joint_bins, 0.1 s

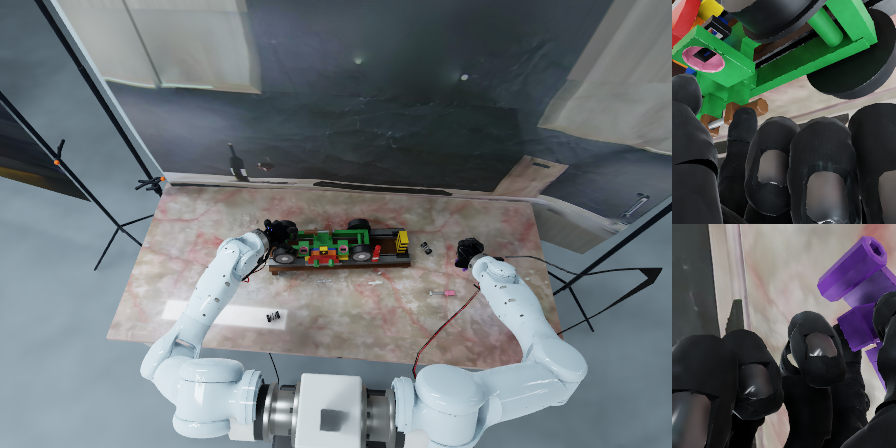R joints -42 -22 17 -74 -90 -7 -11, 536 -469 113, 24 -44 -87, -87 -48 0, 11, tips -22 -130 201, -1 -151 184, -6 -127 125, 12 -123 117, 18 -112 91. L joints 69 -50 -66 -98 47 -8 -34, 519 157 192, -1 -56 -83, 100 -6 3, 29, tips -11 128 210, 7 154 199, 4 121 123, 13 120 110, 29 119 94. Camera -91 -23 1274, 54 3 -84, 5 -100 0

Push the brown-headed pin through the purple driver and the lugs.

132 130 129 118 125 122 128 0 128 128 128 128 128 128 128 128 128 128 128 128 128 128 128 112 116 130 147 123 135 114 87 128 128 128 128 128 128 128 128 128 128 128 128 128 128 128
